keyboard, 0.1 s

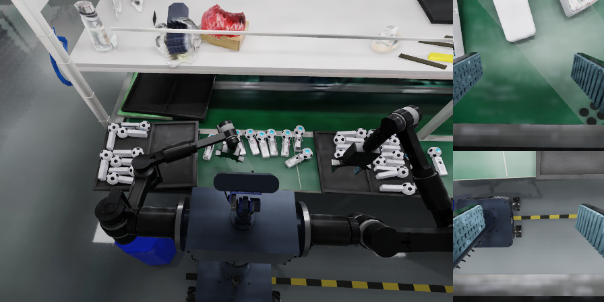R 489 976 464, -2 100 3, 100 2 -8, 84. L 5 1247 675, -4 96 29, 97 11 -22, 84. Camera 1321, -1 86 50, 100 1 0

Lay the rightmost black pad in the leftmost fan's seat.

L> d27 f7 s14 i1 e1 l1
